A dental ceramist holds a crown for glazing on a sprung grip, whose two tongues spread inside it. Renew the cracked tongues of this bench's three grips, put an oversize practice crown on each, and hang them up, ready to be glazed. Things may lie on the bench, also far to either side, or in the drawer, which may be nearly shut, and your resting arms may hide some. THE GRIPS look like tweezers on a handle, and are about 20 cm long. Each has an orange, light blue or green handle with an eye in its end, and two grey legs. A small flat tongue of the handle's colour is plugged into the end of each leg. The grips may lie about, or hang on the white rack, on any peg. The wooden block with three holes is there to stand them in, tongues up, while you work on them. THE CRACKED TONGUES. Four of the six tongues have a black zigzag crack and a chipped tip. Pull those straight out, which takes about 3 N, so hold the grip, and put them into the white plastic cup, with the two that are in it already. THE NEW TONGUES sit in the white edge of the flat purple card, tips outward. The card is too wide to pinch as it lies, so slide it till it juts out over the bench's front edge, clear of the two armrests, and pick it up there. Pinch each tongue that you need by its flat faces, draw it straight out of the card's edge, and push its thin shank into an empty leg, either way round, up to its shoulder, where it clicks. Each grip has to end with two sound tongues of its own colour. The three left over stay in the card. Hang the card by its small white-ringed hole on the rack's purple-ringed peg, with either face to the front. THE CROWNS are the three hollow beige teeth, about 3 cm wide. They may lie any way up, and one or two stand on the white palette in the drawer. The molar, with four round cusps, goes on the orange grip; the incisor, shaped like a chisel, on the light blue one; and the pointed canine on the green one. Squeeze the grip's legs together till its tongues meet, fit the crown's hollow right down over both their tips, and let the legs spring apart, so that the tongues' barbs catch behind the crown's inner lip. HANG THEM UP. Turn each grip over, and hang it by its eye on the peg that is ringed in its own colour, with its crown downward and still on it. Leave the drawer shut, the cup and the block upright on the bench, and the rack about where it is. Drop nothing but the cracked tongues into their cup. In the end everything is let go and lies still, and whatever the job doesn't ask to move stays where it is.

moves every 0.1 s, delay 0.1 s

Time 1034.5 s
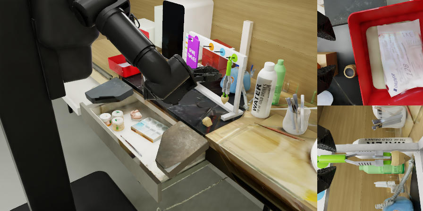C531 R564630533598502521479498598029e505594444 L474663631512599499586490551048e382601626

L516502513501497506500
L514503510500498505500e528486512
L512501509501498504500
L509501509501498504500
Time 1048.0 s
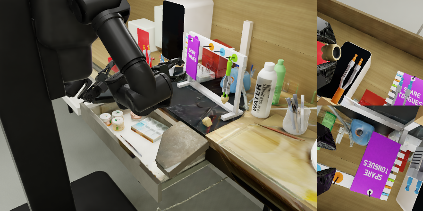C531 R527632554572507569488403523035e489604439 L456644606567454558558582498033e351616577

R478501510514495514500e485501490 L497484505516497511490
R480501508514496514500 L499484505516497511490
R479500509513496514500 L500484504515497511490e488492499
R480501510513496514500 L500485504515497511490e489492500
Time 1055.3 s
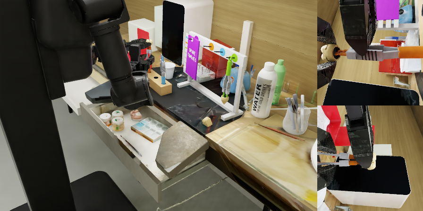C531 R487646622528500596596500472022e473623476 L491628622597488520481505598033e350607602

L500507500
L500506500
L500503499
L500502499
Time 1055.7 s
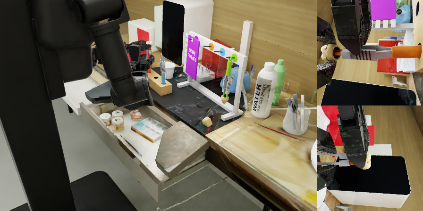C531 R487646622528500596596500472022e473623476 L491630622597488520481505598033e350608601

hold
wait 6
R500500500500500500516
R500500500500500500516
R500500500500500500514
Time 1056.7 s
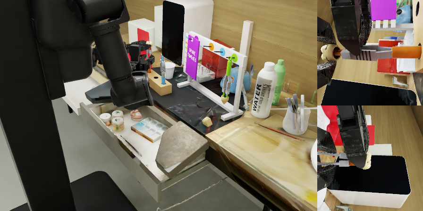C531 R488647621528502596596500472034e473623476 L491630622597488520481504598033e350608601

R499495501501500500505
R498493502
R498495502
R499496502
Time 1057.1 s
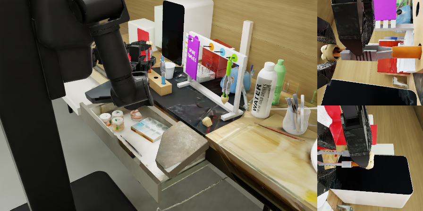C531 R487647621528501596596500472037e473623476 L491630622597488520481504598033e350608601

R499498501
L500501501499500500516
L500501501499500500516
L500501500500500500514
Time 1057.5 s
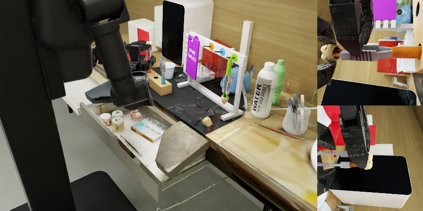C531 R487646622528501596596500472037e473623476 L491632622597489520481505598044e350608601

L500494500500500499507
L500495500
L500497501
L500498502
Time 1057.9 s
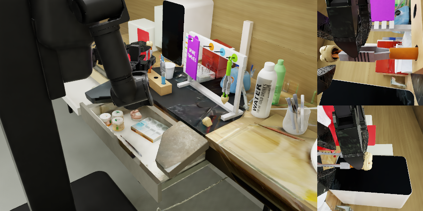C531 R487646622528501596596500472037e473623476 L491631622597489520481505598048e350608601

L500498501
hold
hold
R500508499 L486501498
R499514497499500501500 L475501496
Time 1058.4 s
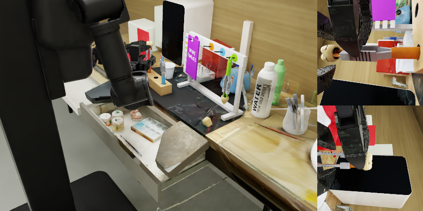C531 R487647621528500596596500472037e473623477 L487630622597488520481505598048e348606601

R498518497498499502500 L473504494
R498514498 L478502494
R499510498 L485502496
R498511498499500501500e506499502 L493501498
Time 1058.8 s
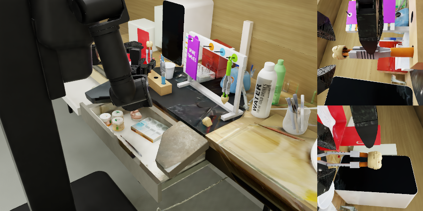C531 R487652620528502596596501472037e473623477 L480631620597488520481505598048e344603601

R497511498499500502500e506498502 L498500499
R499511498
R501509498499500500500
R500510499
